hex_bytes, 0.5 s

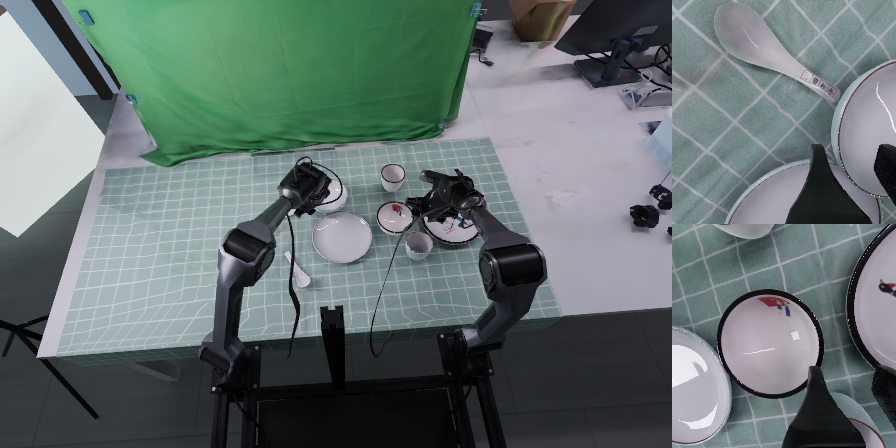R 225 920 563, -15 96 25, 96 20 -19, 41. L -86 944 623, -2 96 27, 65 -19 74, 39. Camera 1022, -2 86 50, 100 2 0

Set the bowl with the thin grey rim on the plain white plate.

8088088968028067FF977800800800800800800982
